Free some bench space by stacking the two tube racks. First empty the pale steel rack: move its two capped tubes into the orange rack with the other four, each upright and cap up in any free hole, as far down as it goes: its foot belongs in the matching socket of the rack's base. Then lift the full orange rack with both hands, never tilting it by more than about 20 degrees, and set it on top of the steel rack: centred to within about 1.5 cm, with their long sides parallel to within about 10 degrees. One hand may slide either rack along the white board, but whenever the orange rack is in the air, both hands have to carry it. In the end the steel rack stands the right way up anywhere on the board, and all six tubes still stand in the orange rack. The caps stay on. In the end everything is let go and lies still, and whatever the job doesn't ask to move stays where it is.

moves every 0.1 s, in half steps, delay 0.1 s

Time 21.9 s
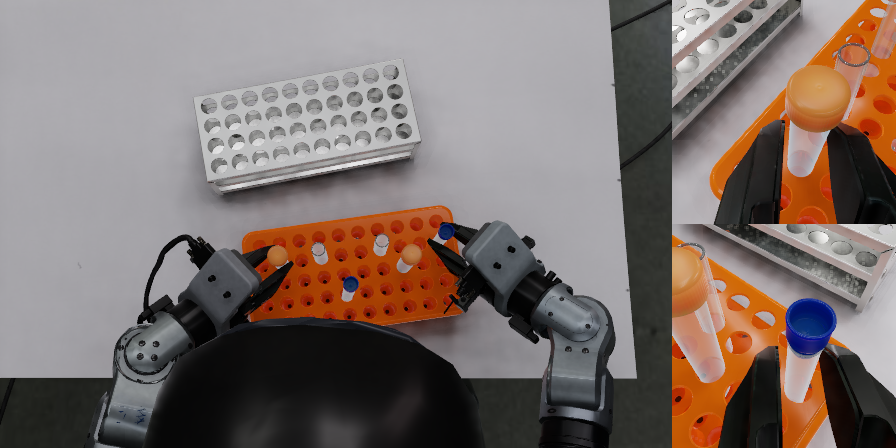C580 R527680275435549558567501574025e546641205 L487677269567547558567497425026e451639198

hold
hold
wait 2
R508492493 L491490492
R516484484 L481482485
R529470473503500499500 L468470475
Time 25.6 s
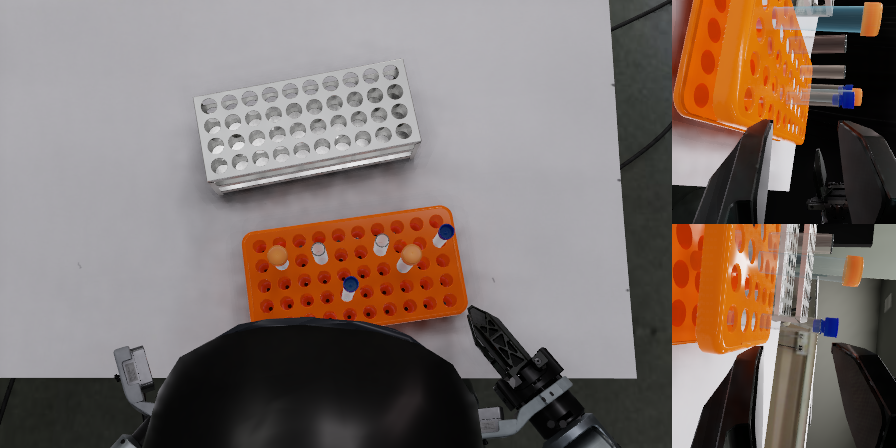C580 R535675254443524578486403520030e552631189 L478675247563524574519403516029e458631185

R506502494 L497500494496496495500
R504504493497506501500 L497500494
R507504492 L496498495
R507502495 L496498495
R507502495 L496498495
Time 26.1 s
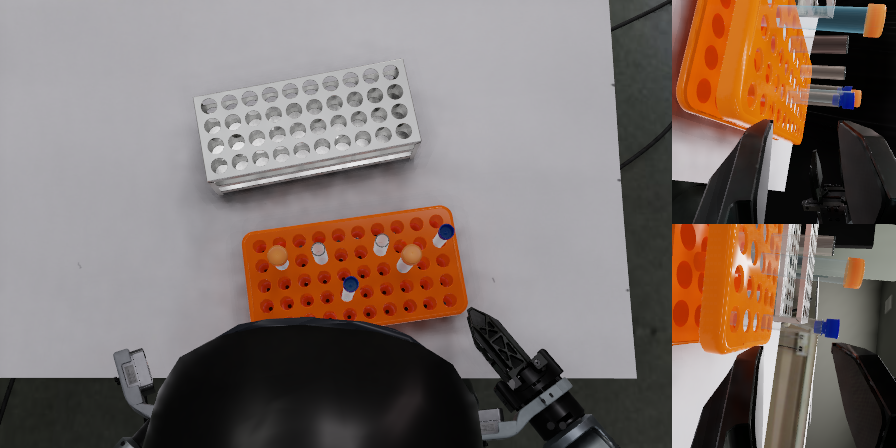C580 R535676254443524578485403520030e554629189 L477676246562524575517403517029e459631185

R507502495 L498498496
R507502495 L496500495
R507502495 L498500496
R507502495 L498500496
R506504494 L498500496
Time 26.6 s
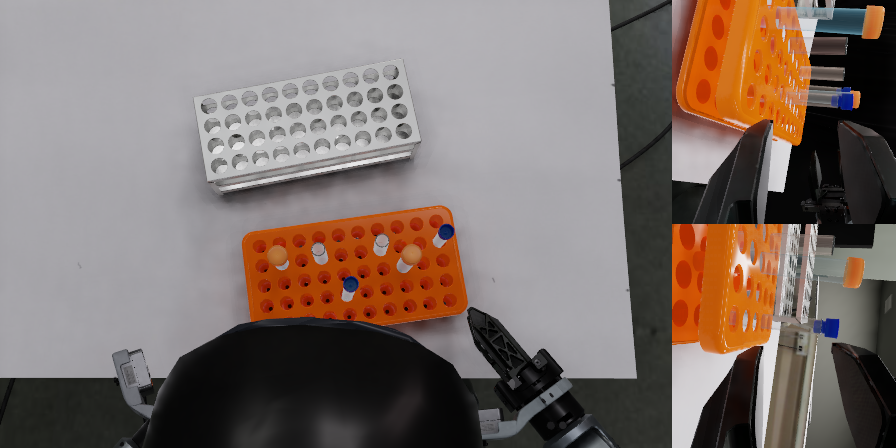C580 R535675254443524579486403520030e554629189 L477676246562524575516403518029e459631185

R505502496 L499500495
R505502499 L498500496
R504502498 L498500496
R504502498 L499500495
L498500496
L498500496
L498500496
L498500496
L498500496
hold
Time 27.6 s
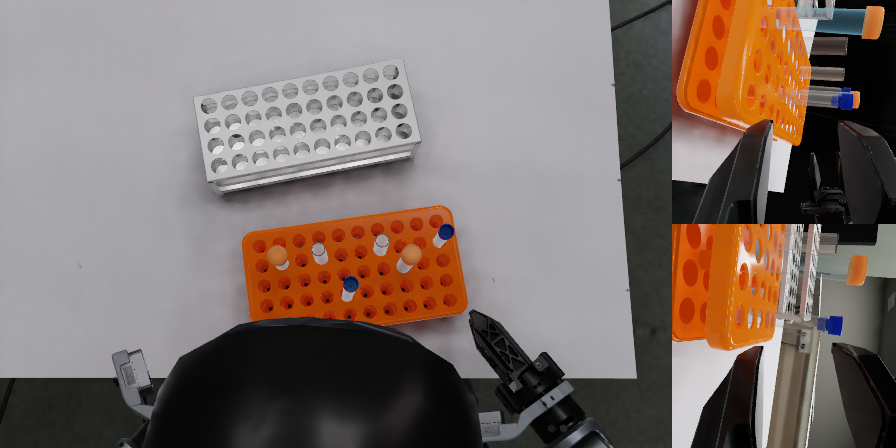C580 R536676253444525579486403521030e554629188 L477676246562524575516403518029e459631185

hold
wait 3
R501516498 L501518498500498500500
R502534497 L504534498500494500500
R499550497 L508550498499494502500
R495556497498500499500 L513554498499494502500
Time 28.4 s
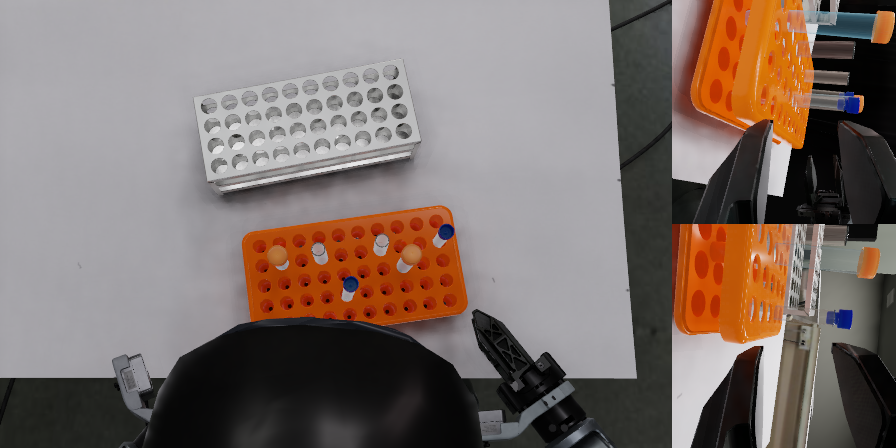C580 R537679253445525580486403520030e554630190 L477679246560523577514403519029e459632185

R495540497e515510527 L510538499
R487528502e518504522 L513526505
R483516513 L519516515
R482510515 L516510516
R485508514 L517510514
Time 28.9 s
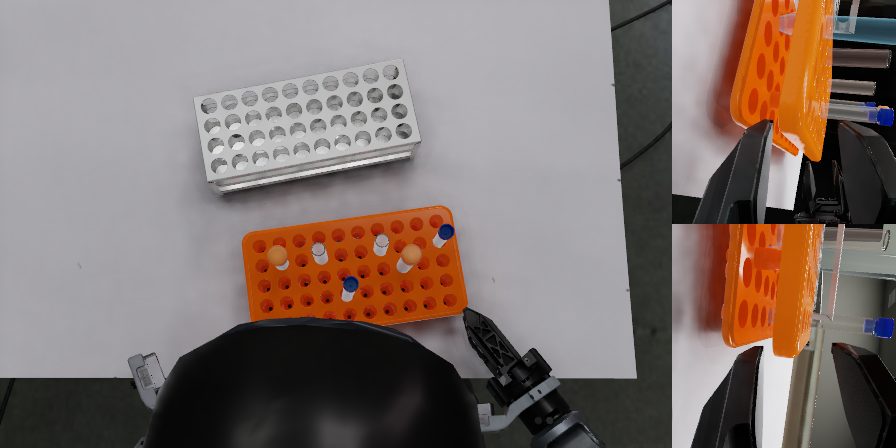C580 R536685255445525580485403520030e556633196 L478685247557524579514403519029e461635189

R483508513 L517508514
R483506518e509504517 L518508517
R487506511e514500515 L514506512
R488506509 L514504512
R484506512 L514504512
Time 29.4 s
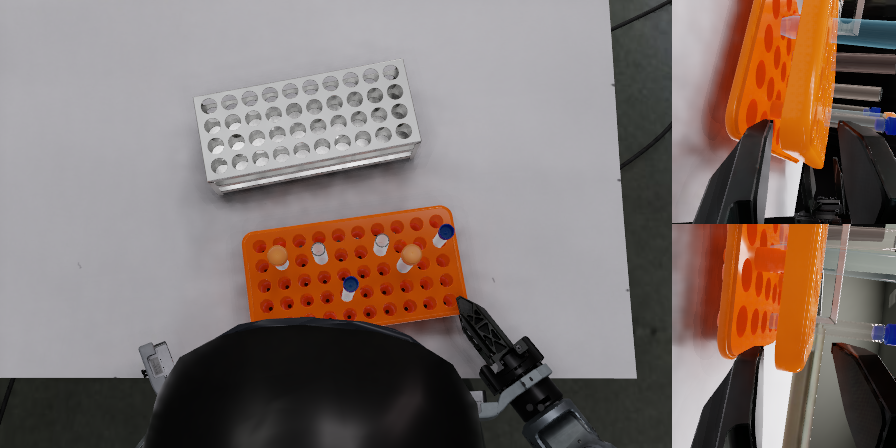C580 R534686257445525580485403520030e557634198 L480686250557524578514403520029e462637190

R485506514 L516504516
R485504514 L516504516
R488504509499498502477 L513504510500502500478
R491502504499498502477 L509504505500502500478
R492502502499498502488 L508502502502502501489
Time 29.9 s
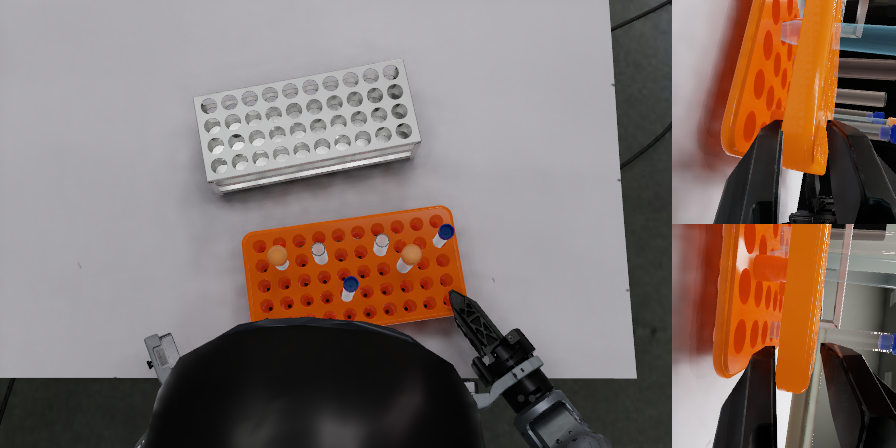C580 R532687260446525580486403520014e557635199 L481687252557524578514403520013e462638192

R493506500 L507502504
R494506499 L508502502
R494506499 L508502502
R494506499 L508502502
R494506499 L508502502
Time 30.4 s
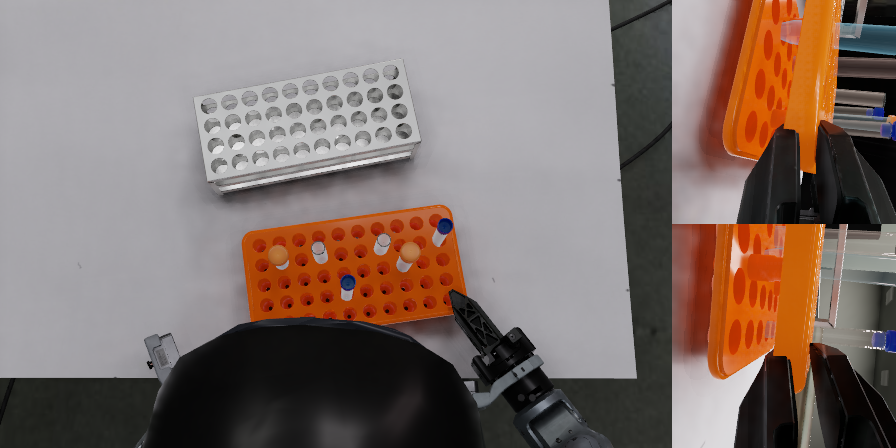C580 R532686260446524580487403520009e556635200 L481687252557524579514403519007e462638192

R494506499 L508502502
R494506499 L508502502
R494504499 L506502501
R494504499 L504502500
R494504499 L504502500
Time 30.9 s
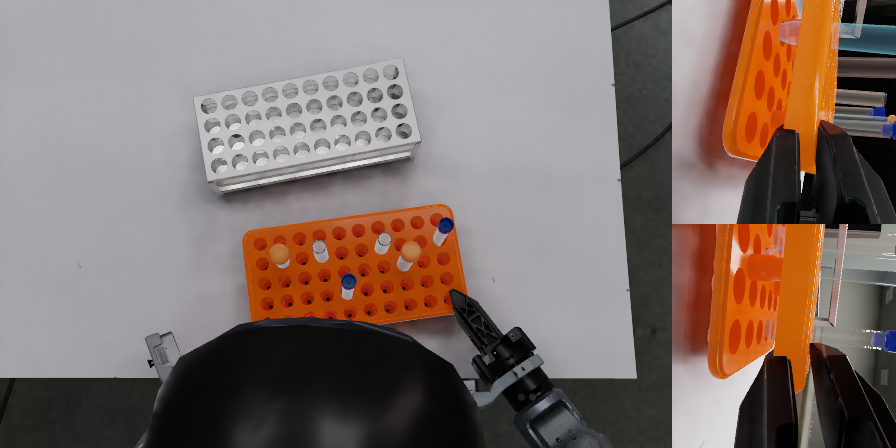C580 R533686260446524581487403519009e557635200 L482687252557524579515403518007e463638192

R492504498 L504502500
R492504498 L504502500
R494504499 L504502500
R494504499 L504502500
R494504499 L504500500
R495504497
R495504497
R495504497
R495504497
R495504497
R497502498
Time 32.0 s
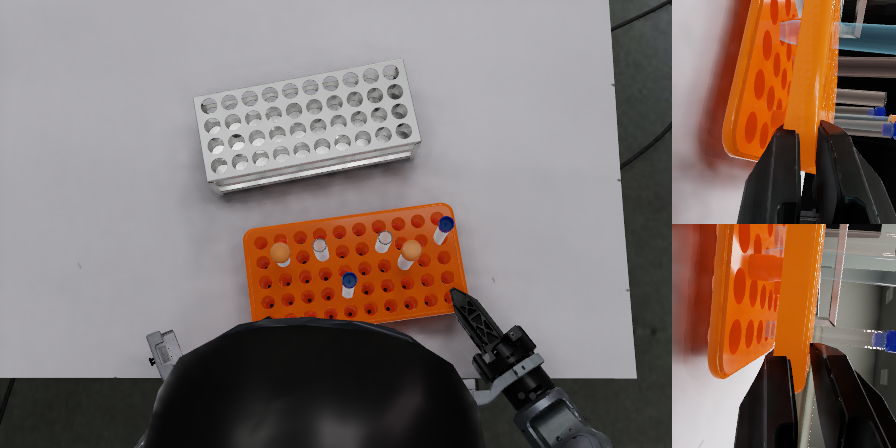C580 R533686260446524581486403519009e557635200 L482687253557524579516403518007e463638192

R497502498
R496502500
R497502498
R497502498
R497502498
R497502498
R497492498498500499492 L501490498498500499493
R497482498498500499492 L501482498498500499493
R497462498503500502492 L501460498503500495494
R496446500509498508493 L500444500509498492494
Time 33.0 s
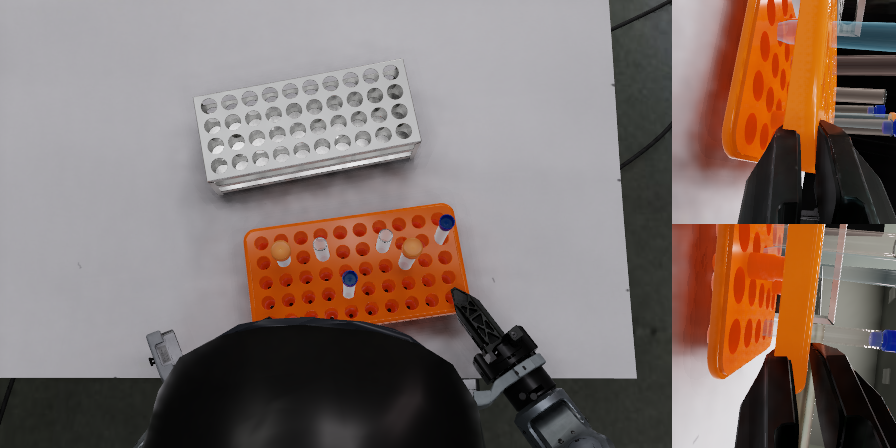C580 R533685260447525581485403520008e557634198 L482685252557525578516403519006e463637191

R494426503515498513493 L499426502516498488494
R493414505520498514495 L496416507520498489495
R490402513527498518500 L494404515527498485495
R490398517529498519500 L494402519528498484496
R485408531528496520500 L490410533529498482496
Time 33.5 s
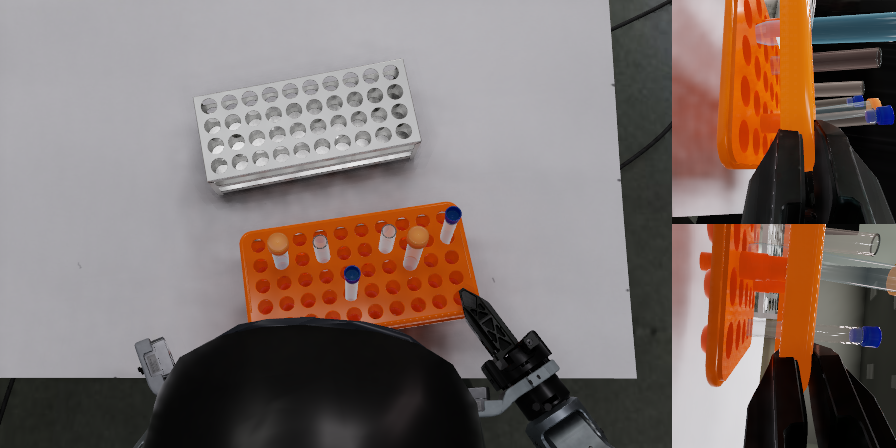C580 R533673260446516582490401513004e559629193 L483672251559516579510401512004e464633186

R481414545528496520497 L487418548529498482496
R475438560520494514497 L480440563521498487497
R473458567513494510498 L476456569514498492497
R471474571506494506498 L474472573507496495498
R471482571504494505498 L474480573505496496498
